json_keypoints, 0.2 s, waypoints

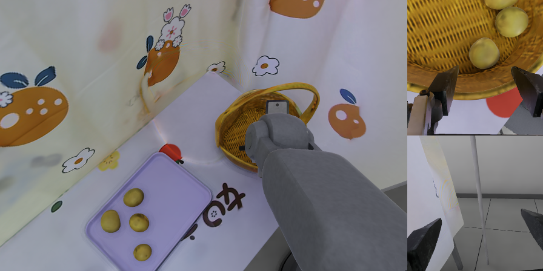R 424 -335 203, 93 26 -28, 26 -96 -1, 88. L 476 96 93, 1 -33 -94, -78 -60 20, 59. Camera 449 386 753, 28 -29 -91, -72 -69 -1
{"right": {"points": [313.0, -365.5, 236.0, 409.8, -282.6, 203.2, 438.3, -387.0, 201.9]}, "left": {"points": [474.1, 135.7, 206.4, 445.2, 72.5, 101.0, 506.4, 119.3, 85.4]}}

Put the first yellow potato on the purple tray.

{"left": {"points": [473.0, 131.6, 202.9, 443.9, 69.2, 97.0, 505.6, 116.3, 81.8]}}
